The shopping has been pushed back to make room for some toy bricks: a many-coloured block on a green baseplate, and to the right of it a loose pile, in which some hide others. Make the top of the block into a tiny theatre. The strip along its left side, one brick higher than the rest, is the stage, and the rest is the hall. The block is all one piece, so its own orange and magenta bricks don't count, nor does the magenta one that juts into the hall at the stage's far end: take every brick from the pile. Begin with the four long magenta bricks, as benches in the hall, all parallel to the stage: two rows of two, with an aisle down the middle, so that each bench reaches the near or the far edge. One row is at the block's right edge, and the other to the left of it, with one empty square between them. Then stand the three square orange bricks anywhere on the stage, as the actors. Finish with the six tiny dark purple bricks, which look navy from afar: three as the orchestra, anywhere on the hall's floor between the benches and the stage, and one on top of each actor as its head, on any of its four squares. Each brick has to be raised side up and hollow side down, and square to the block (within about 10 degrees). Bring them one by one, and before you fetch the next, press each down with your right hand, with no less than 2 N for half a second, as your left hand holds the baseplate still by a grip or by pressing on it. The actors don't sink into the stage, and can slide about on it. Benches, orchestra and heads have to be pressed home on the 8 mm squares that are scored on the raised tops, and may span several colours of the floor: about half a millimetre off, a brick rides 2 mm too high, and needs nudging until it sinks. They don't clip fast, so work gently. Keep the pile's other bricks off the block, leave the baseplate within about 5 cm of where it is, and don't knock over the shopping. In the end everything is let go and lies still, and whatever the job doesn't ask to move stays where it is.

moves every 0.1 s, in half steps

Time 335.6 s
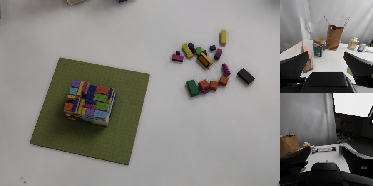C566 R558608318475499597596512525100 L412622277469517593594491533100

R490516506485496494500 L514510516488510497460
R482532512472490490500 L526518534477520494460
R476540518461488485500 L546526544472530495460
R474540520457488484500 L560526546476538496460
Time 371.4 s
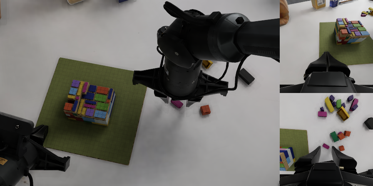C566 R514667321502600499599498484034 L451670309523568570595499470000

L498510493
L498510493
L498510493
R500500500499484502500 L496510493
R500498500498468501500 L496510493
R500498500498456499500 L498510493
R501498498498452499500 L498510493
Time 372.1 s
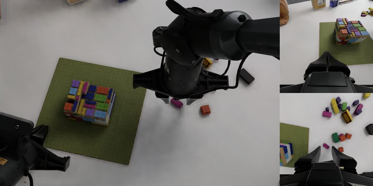C566 R514666321501600498600499499034 L451670309523568570595499470000

R499498498498450499500 L498510493
R499498498498450499500 L498510493
R499496498498450499500 L498510493
R500496500498450499500 L498510493
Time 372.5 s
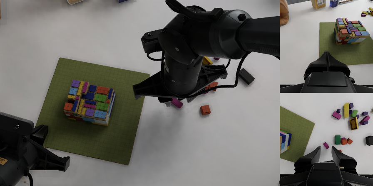C566 R514666320502600497597499526034 L451670309523568570595499470000

R500496500500450500500 L498510493
R498498499500448500500 L498510493
R499498498500448500500 L498510493
R497498497499448498500 L498510493
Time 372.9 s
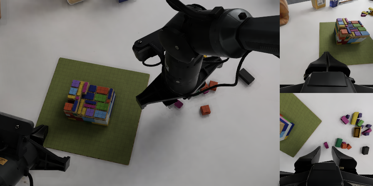C566 R514665320502600497588499548034 L451670309523568570595499470000

R497498497499448498500 L498510493
R497498497499448498500 L498510493
R499500496499446498500 L498510493
R499500496499446498500 L496510493
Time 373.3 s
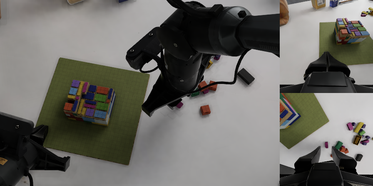C566 R514664320503600497572500569034 L451670309523568570595499470000

R499500496501448498500 L498510493
R499500498501448498500 L498510493
R499500498501446498500 L498510493
R499500498501446496500 L498510493
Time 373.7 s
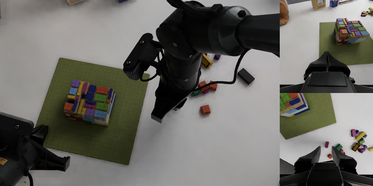C566 R514664320504600497551501586034 L451670309523568570595499470000

R499500498501446496500 L498510493
R499500498501446496500 L498510493
R499500498501444496500 L498510493
R499500498501444496500 L496510493
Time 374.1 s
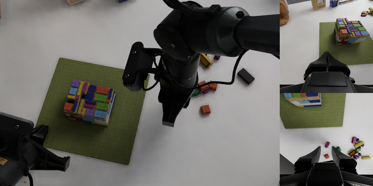C566 R514664320506600498523501597034 L451670309523568570595499470000

R499500498503444497500 L498510493
R499500498502446499500 L498510493
R496500499502446499500 L498510493
R496500499502446499500 L496510493
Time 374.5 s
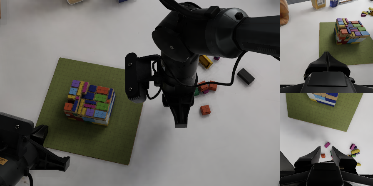C566 R514664320506600499496501600034 L451670309523568570595499470000

R496502499502444499500 L498510493
R498502499504444499500 L498510493
R498502499504444499500 L498510493
R498502499505446497500 L498510493
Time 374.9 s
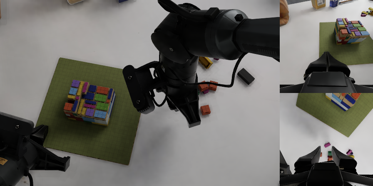C566 R514663319507600501472501596034 L451670309523568570595499470000

R499504498503446497500 L498510493
R499504498502446499500 L496510493
R499504498504444499500 L498510493
R499506498504444499500 L498510493
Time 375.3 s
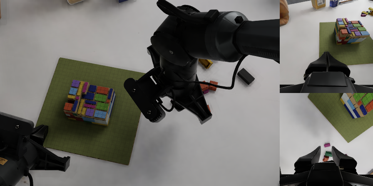C566 R514663319507600503447501585034 L451670309523568570595499470000

R499508498504446499500 L498510493
R498510499504446499500 L498510493
R498508499504462499500 L496510493
R498506499502478499500 L498510493
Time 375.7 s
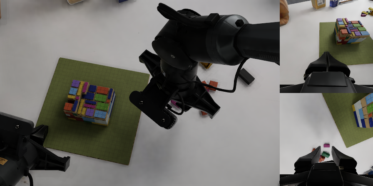C566 R514664320505600505427500568034 L451670309523568570595499470000

R499504498502488501500 L498510493
R499504498502492501500 L498510493
R499504498502494501500 L498510493
R499504498 L498510493
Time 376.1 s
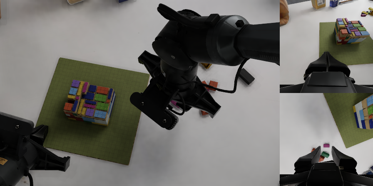C566 R514664320505600506425500566034 L451670309523568570595499470000

R499504498 L496510493
L498510493
L498510493
L498510493
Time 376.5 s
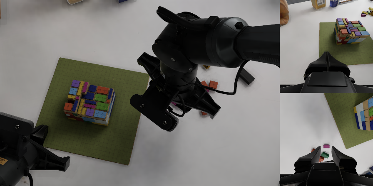C566 R514664319505600506424500565034 L451670309523568570595499470000

L498510493
L498510493
L498510493
R501512502 L498510493
R503520505501502498500 L498510493
R504526507 L496510493
R507524506 L498510493
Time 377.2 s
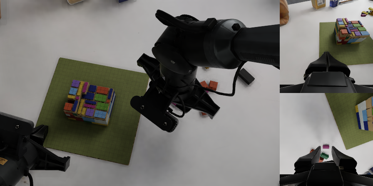C566 R514666320505600507424499565034 L451670309523568570595499470000

R505522504 L498510493
R503522503 L498510493
R503524503 L498510493
R504524501 L498510493
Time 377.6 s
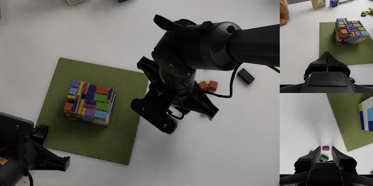C566 R514669320505600507423499564034 L451670309523568570595499470000

R504522501 L498510493
R504516501 L496510493
R504510501 L498510493
R504506501 L498510493
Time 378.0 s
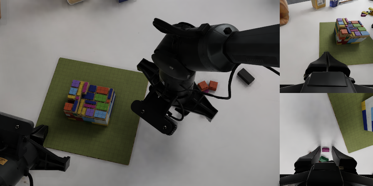C566 R514670320505600507423499564034 L451670309523568570595499470000

R506506502 L498510493
R506506502 L498510493
R504506501 L498510493
R504506501498504499482 L498510493
R504504501498504499482 L498510493
R502502501500502500490 L498510493
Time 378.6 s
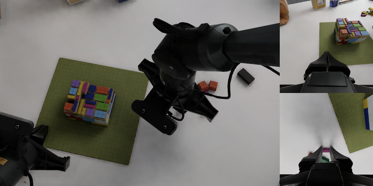C566 R514671320506600507424500565022 L451670309523568570595499470000

R502500501500502500494 L498510493
R500500500500502500494 L498510493
R500502500500502500494 L498510493
R500500500500500500504 L496510493
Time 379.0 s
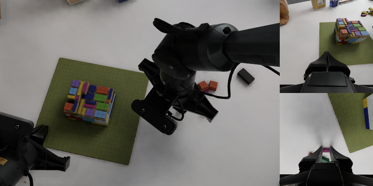C566 R514671320506600507424500565022 L451670309523568570595499470000

L496510493
L498510493
L498510493
L498510493
L498510493
L498510493
L498510493
L498510493
L498510493
L498510493
L498510493
L498510493
R500484500 L498510493
R501466498 L498510493
R484466514505512512500 L498510493
R464470532513522522500 L498510493
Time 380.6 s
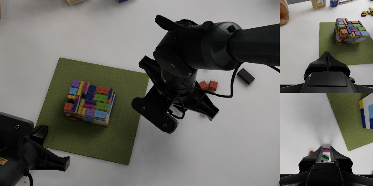C566 R514669321505600507425499566022 L451670309523568570595499470000

R448474546516528531500 L496510493
R440474554519532536500 L498510493
R439468556519534538500 L498510493
R441466556519534538500 L498510493
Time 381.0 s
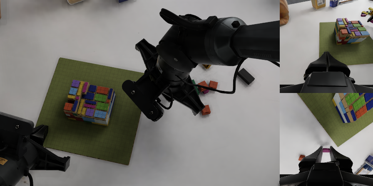C566 R507667328491598517439481577022 L451670309523568570595499470000

R443464557518534540500 L496510493
R443462557518534540500 L496510493
R447460558516534542500 L498510493
R449458558514534541500 L498510493
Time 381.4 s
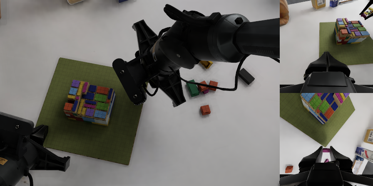C566 R500665335478594527456466583022 L451670309523568570595499470000

R453456560514534541500 L498510493
R455456558511534542500 L498510493
R457458559511532542500 L498510493
R459460559511532542500 L498510493
